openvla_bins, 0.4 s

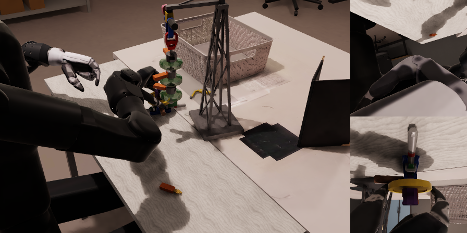R -49 -55 1172, 68 48 55, -25 -55 79, 73, tips 6 77 173, 7 165 178, -12 101 122, -23 102 121, -37 101 123. L -252 -89 1103, 30 78 -54, 94 -34 3, 35, tips 29 106 163, 31 164 168, 30 111 106, 50 114 101, 65 118 97. Camera 683, -1 -82 -58

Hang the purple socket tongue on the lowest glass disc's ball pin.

122 108 124 140 106 94 159 128 128 128 128 128 128 128 128 128 128 128 128 128 128 128 128 128 128 128 128 128 108 128 128 128 128 128 128 128 128 128 128 128 128 128 128 128
